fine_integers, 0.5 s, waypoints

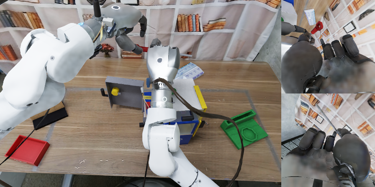R 585 7 416, 88 -25 -41, -37 20 -91, 5, tips -47 -150 232, -46 -162 232, -21 -135 138, -1 -137 134, 13 -143 127. L 562 70 468, 38 -24 -89, 91 -8 41, 38, tips -66 141 219, -66 190 219, -33 154 123, -15 157 118, 1 164 112. Camera 107 65 789, 63 0 -78, 0 -100 0
58529,702,41621,-12280,17966,-10803,466,-4697,-14972,23230,-4650,-16168,23152,-2078,-13507,13810,-56,-13671,13355,1333,-14270,12715,56178,7037,46796,20187,17672,1818,3808,-6635,14146,21902,-6597,18976,21903,-3275,15414,12347,-1460,15715,11759,98,16398,11247

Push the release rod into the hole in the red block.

58531,820,41528,-12337,17950,-10833,0,-4704,-14960,23236,-4686,-16251,23197,-2077,-13506,13812,-56,-13672,13354,1333,-14270,12715,58452,5952,42389,19996,18226,789,4014,-6628,14165,21897,-6585,18951,21898,-3275,15414,12347,-1460,15715,11759,97,16398,11247
